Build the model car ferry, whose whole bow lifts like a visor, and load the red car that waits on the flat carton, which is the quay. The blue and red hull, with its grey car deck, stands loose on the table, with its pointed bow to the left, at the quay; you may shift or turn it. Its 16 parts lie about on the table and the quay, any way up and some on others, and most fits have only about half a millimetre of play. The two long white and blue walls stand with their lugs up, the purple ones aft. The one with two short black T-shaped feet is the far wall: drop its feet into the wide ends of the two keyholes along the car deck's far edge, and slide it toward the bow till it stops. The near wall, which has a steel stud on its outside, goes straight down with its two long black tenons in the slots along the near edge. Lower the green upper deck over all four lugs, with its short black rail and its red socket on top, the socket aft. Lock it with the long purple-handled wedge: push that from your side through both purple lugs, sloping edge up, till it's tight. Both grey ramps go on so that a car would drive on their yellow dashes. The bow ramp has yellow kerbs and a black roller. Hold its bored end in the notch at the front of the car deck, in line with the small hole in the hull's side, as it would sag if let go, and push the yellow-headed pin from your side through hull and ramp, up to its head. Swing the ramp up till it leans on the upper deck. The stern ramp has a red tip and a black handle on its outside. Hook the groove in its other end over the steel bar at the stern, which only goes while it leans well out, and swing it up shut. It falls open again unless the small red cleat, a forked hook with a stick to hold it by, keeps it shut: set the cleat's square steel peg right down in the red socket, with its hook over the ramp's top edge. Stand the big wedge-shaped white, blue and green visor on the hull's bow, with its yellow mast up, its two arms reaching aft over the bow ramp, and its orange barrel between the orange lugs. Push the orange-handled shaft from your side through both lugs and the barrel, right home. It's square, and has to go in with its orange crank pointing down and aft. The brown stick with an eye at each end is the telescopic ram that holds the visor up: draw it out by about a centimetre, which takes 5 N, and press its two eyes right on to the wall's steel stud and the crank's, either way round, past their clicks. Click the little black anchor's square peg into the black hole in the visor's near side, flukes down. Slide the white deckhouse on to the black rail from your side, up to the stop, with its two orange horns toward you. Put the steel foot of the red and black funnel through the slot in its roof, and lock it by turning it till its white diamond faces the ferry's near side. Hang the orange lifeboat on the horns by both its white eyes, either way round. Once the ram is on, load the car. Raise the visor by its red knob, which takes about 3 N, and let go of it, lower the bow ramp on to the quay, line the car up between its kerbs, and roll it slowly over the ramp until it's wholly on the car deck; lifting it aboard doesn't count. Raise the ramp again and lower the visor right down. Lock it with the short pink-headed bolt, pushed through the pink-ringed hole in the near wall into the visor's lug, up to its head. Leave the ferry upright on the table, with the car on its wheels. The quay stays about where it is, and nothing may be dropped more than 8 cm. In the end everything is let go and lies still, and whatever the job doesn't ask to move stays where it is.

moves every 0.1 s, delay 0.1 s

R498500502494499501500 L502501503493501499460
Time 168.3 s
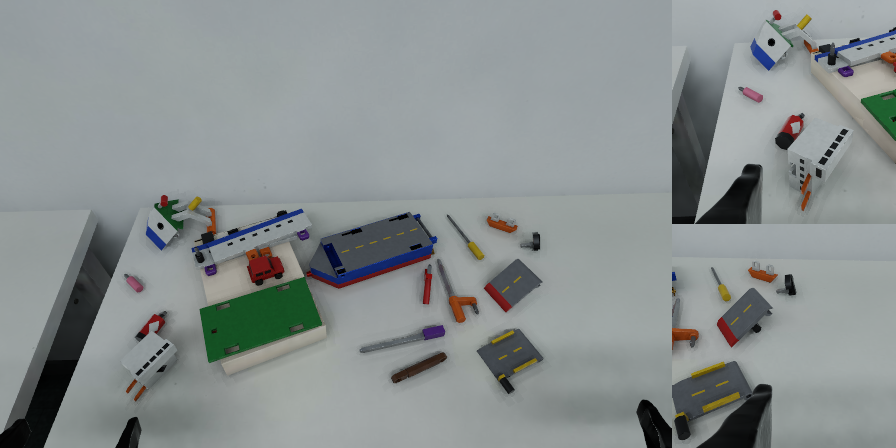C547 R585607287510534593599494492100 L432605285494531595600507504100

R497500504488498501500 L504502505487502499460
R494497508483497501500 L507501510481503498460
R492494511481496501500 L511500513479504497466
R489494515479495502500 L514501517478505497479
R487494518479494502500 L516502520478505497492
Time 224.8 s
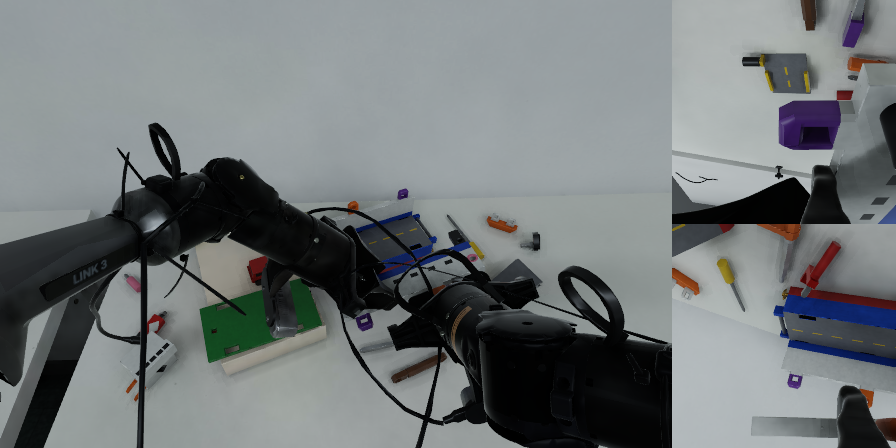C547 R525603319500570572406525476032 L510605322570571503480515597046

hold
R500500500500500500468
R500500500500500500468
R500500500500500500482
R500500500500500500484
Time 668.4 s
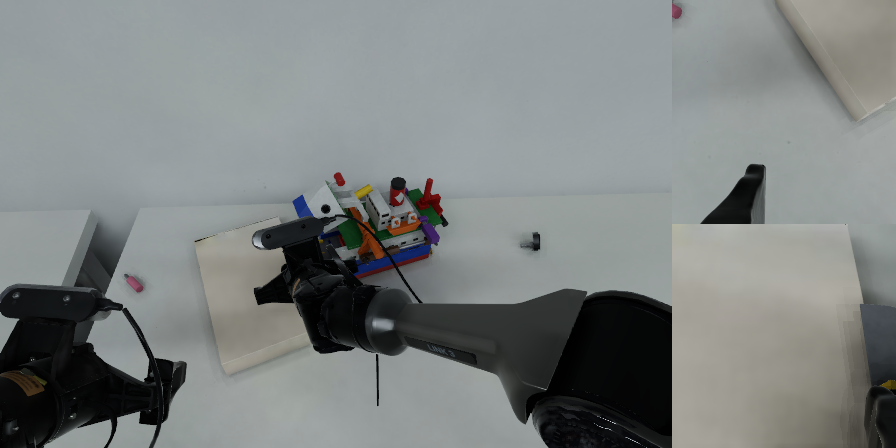C547 R481628350478564574594495533009 L441604300508579560599500487097

R517482506501501496492
R519483506502501496492
R520485507502501496492
R522487507502501496492
R523489508502501495492
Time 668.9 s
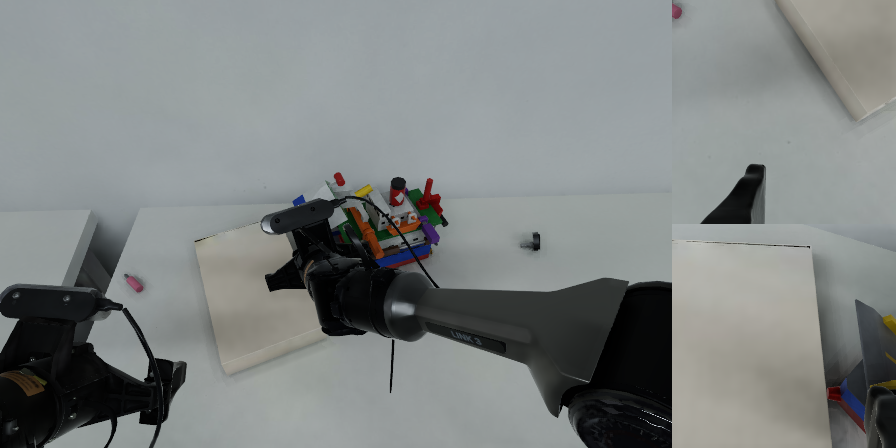C547 R486623352480563575594491533009 L441604300508579560599500487097

R524491508501502495492
R524494508501501495492
R522497508501501496492
R518498506501501497492
R514500504501500497492
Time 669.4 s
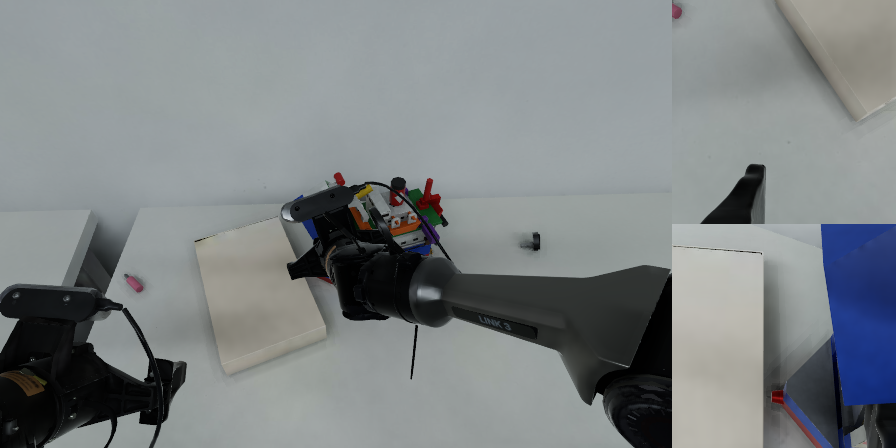C547 R495620355485563576594485531009 L441604300508579560599500487097

R512501504
R511501503501500498492
R509501503
R508501502501500499492
R507502502
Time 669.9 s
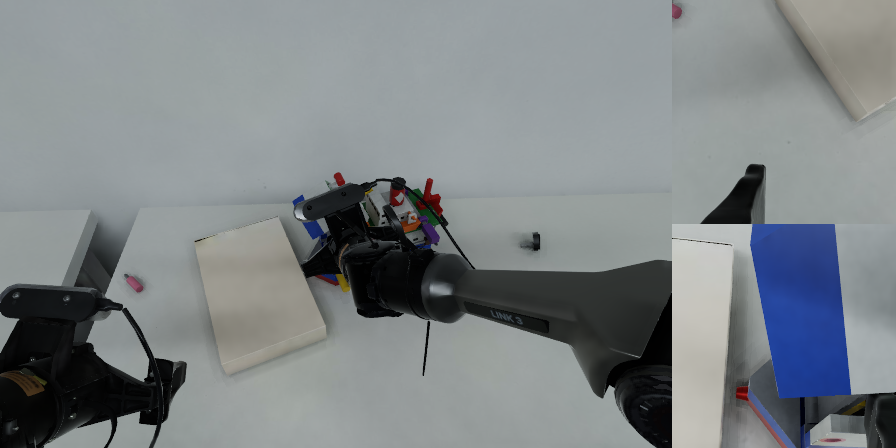C547 R500621357488563577593480531009 L441604300508579560599500487097

R505501501
R502500501
hold
hold
hold
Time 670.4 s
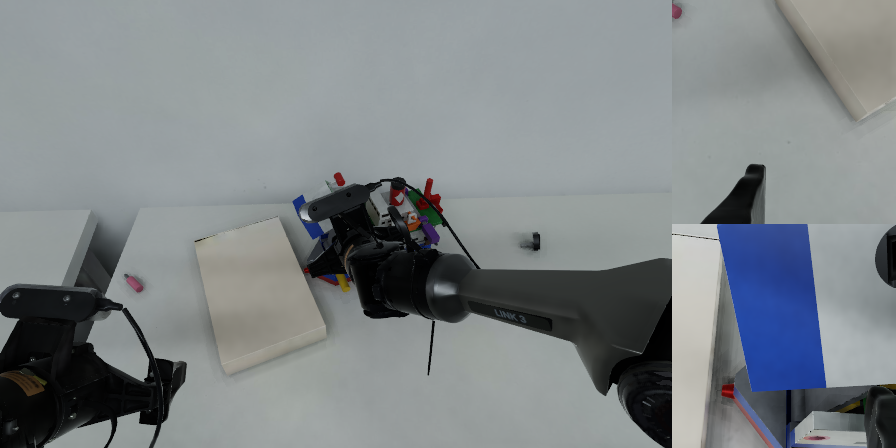C547 R501621357488562577593480531009 L441604300508579560599500487097

R500499500500499501514
R500499500500500500511
R500499500500500500507
R500498500
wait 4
R501492490
R502484480
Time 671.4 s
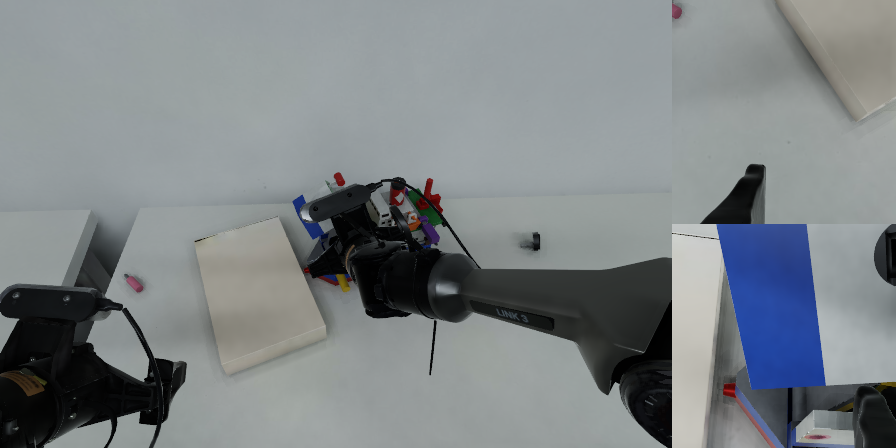C547 R501621357487562577593480531019 L441604300508579560599500487097

R506474476
R507467476499500502500
R507467488496500509500
R506471499494500515500
R503477505492499519500
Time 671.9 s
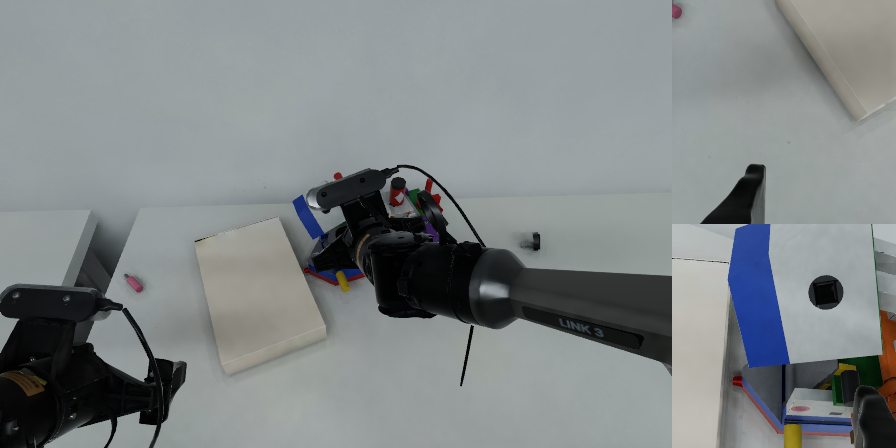C547 R503608350484562577594486531019 L441604300508579560599500487097

R500480509492498521500
R497480509493498521500
R495479509495498520500
R495480508496498517500
R495481507497498515500
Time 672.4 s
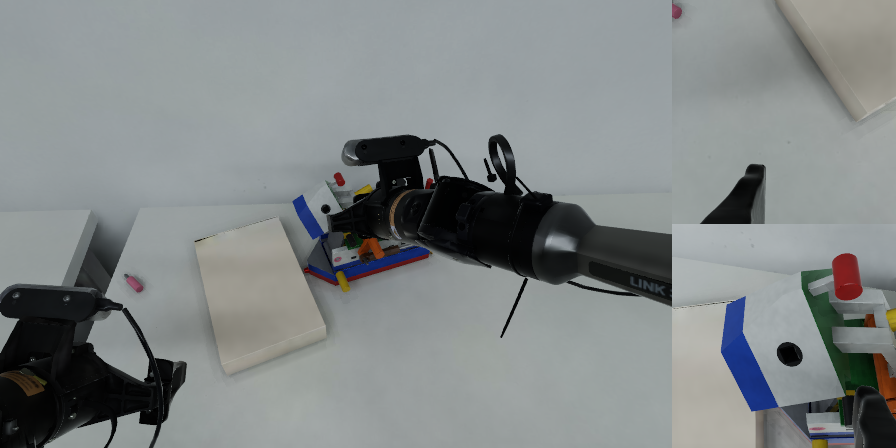C547 R505601353467564569594517530019 L441604300508579560599500487097

R495482507497498514500
R495482507498498514500
R496482507498499513500
R496482508499499513500
R497482508499499512500
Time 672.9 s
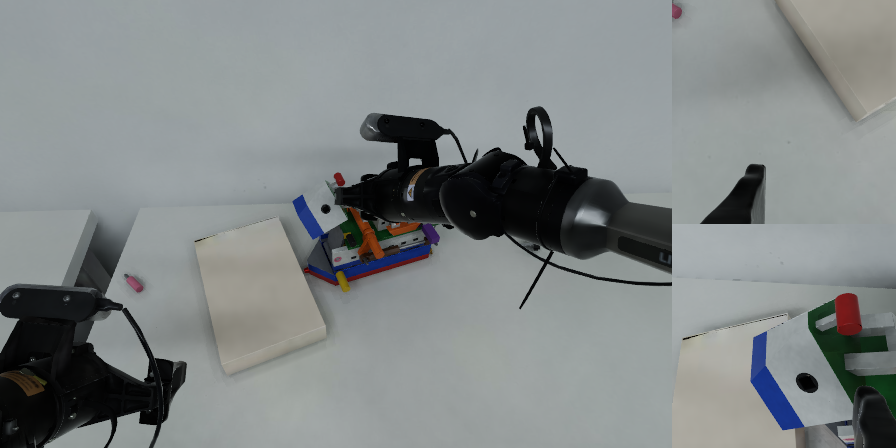C547 R504597354456563564590533529019 L441604300508579560599500487097

R498481509499499513500
R498481509499500514500
R498481509498500514500
R498484510497500514500
R497487510497499514500
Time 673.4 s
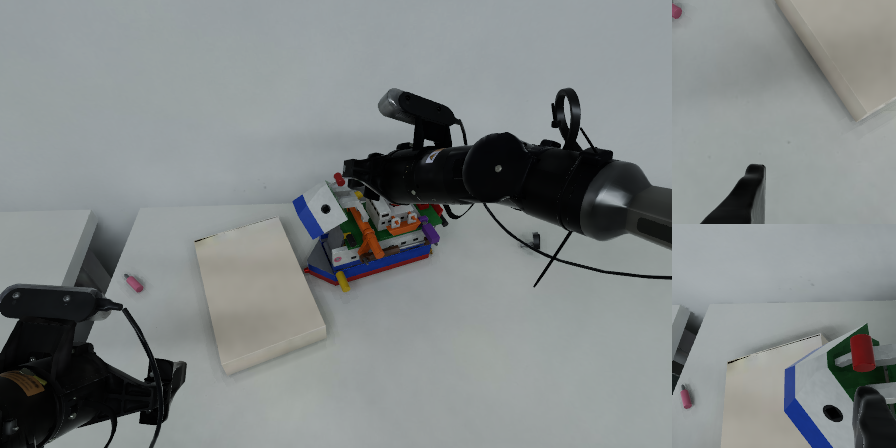C547 R503591357444556562582551527019 L441604300508579560599500487097

R496497510498499509500
R495506508499499505500
R495511507
R496512507
R497511507
